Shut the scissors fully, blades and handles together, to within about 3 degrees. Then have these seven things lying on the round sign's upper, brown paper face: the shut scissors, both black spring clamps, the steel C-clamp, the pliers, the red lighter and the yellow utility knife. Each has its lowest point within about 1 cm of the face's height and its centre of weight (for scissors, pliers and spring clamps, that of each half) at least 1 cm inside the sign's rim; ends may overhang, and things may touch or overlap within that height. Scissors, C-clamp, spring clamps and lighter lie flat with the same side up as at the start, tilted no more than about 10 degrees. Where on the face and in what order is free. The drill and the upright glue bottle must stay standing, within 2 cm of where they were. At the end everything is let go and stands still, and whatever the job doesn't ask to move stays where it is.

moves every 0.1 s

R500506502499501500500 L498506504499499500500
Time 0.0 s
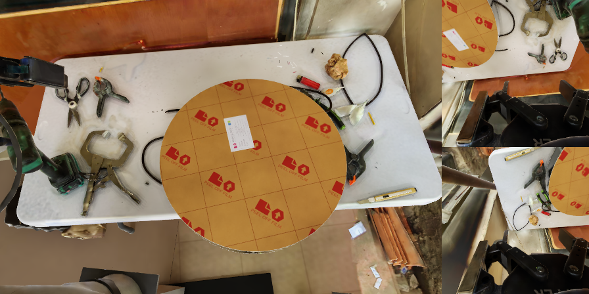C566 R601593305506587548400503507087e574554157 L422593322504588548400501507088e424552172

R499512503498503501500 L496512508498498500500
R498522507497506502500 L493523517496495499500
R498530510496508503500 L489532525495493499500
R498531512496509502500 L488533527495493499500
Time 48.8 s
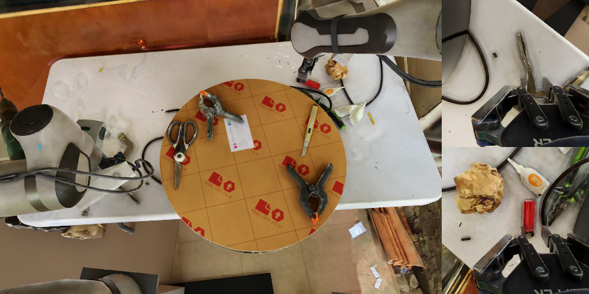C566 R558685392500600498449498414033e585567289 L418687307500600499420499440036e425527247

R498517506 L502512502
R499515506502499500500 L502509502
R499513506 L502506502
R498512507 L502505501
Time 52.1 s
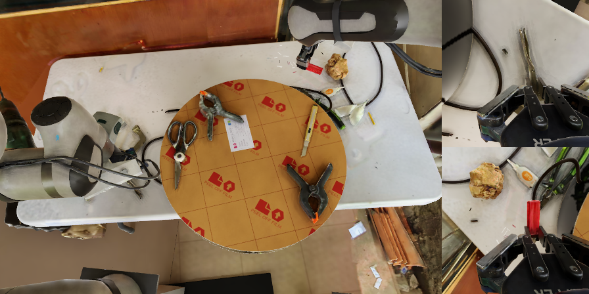C566 R554669391501600502452503413021e582558283 L422690315499600501411500454018e425530257

R495479477497502502490 L508499520499508500490
R495481478497502502490 L508498518499507500490
R496484479497502502490 L507498516499507500490
R497485480497502502490 L506498516499506500490
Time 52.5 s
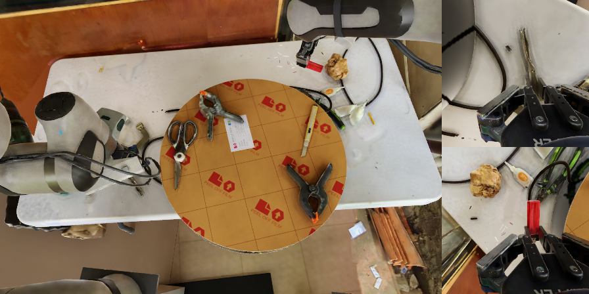C566 R553664389502600502452502412021e582555280 L423690317499600501409500458018e425530258

R497486480497502502490 L506498516499506500490
R497486480497503502490 L506498516499506500490
R497486480498503502490 L507498517499506500490
R498488481498503502490 L506498515499506500490
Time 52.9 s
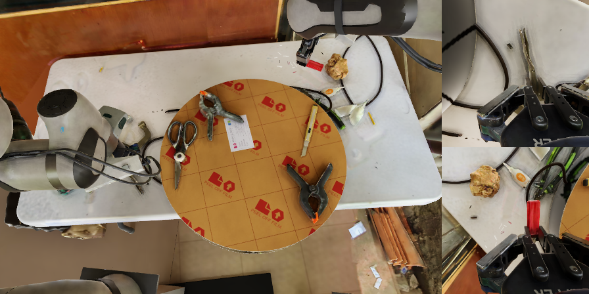C566 R552662388502600502452502412021e581553279 L423690319499600500408499460018e425530259

R498491482498503502490 L505498513499505500490
R499493483497503503490 L505498512499504500490
R499495484497503503490 L504498511499503500490
R499495485497503502490 L504498511499503500490
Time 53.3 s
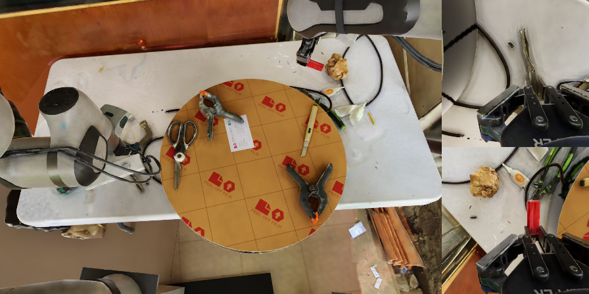C566 R552661387501600502452502413021e581552278 L424690320499600500407499462018e426530259

R499495485498502502490 L504498510
R499495487498502502490 L502498507
R500495490 L499499504
R501497494 L497498500
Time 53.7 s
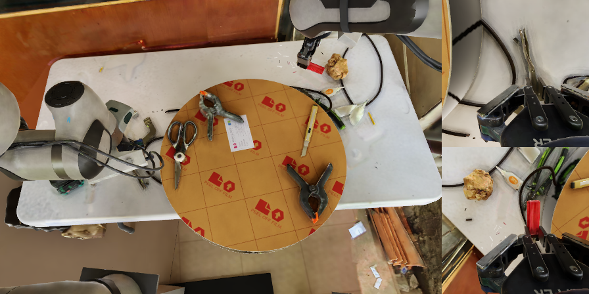C566 R552660384500600500450500413021e582551277 L425690322499600499407499464018e426531261

R500499498 L496498499
L497498498
R499502502 L498499498
R499502503 L498499498
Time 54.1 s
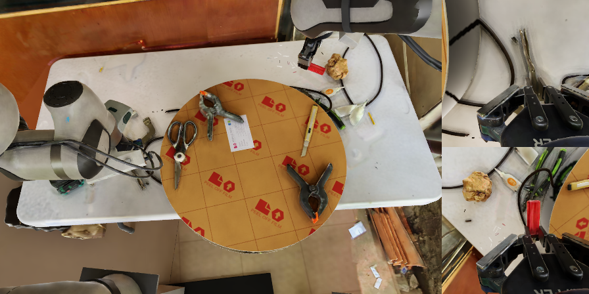C566 R552660383500600499450499413021e582550276 L425690322499600499406499465018e426531261

R499501503 L499498498
R499501503 L500499498
R499501503 L500499498
R499501503 L500498498
R499501503 L500498498
R499501503 L500499498
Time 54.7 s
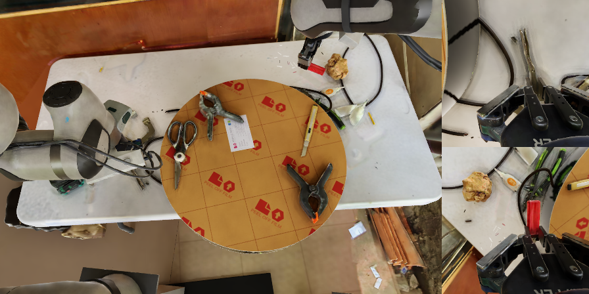C566 R552660383500600499450499413021e582550276 L424690322499600499407499464018e426531261

R499501503 L500499498
R499501503 L500499498
R499501503 L500499498
R499501503 L500499498
R499501502 L500499499
R499502502
hold
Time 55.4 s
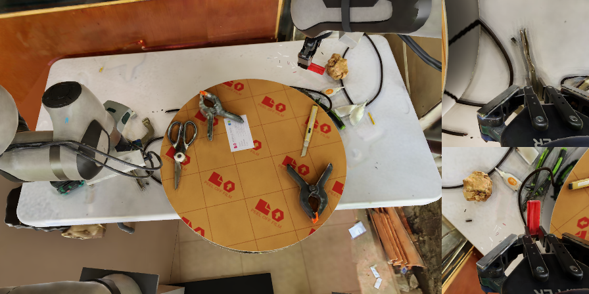C566 R552660384499600499450499414021e582550276 L424690322499600499407499464018e426531260

hold
hold
hold
hold
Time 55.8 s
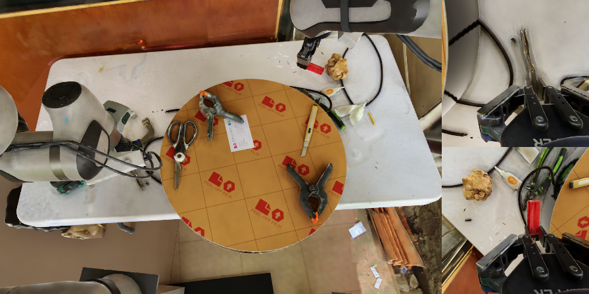C566 R551660384499600499450499414021e582550277 L424690322499600499407499464018e426531260

hold
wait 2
R500500497 L500499501501501500531
R498500494500502499490 L500499501501501500531
R496501491500503499490 L500499501501501500531
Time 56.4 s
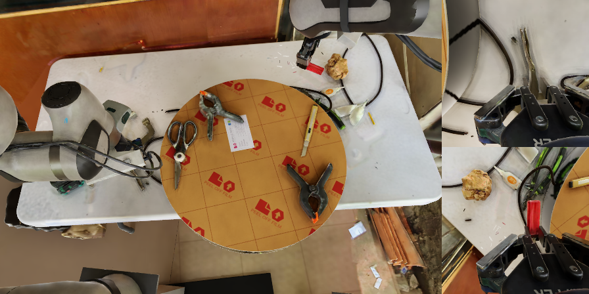C566 R551660384499600499449499414021e582550277 L424690322499600500407499464034e426531260

R495501489500504499490 L501500499500501500520
R493502482500505499490 L501503497499501500508
R492502476501505499490 L501504497
R490502471501506499490 L501497498
